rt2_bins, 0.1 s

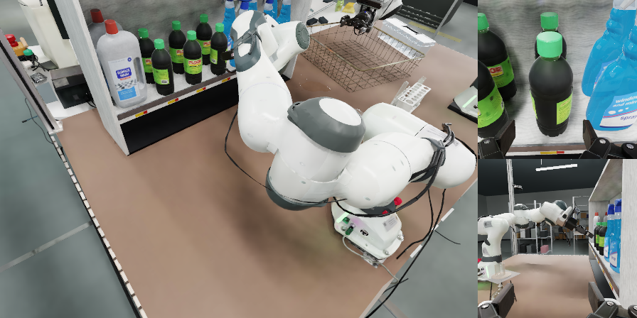R 566 -99 283, -18 98 0, 98 18 -1, 88. L 660 537 282, 85 -1 -53, 0 -100 1, 79. Camera -58 1145 768, 47 -47 -75, -63 -77 9

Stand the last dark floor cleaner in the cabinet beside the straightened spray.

0 128 128 128 128 128 128 1 126 127 128 128 128 128 28
